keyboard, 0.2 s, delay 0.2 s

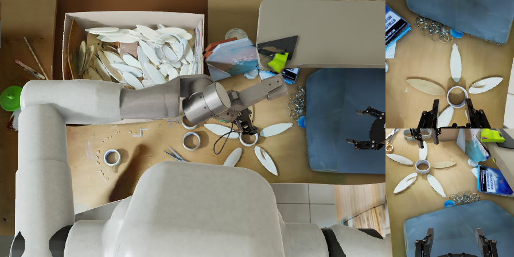R 416 869 227, -61 71 36, 34 -18 92, 69. L 155 914 256, 51 86 7, 30 -10 -95, 43. Camera 1021, 0 97 25, 100 0 0

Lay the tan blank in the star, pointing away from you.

L> a29 r22 w1
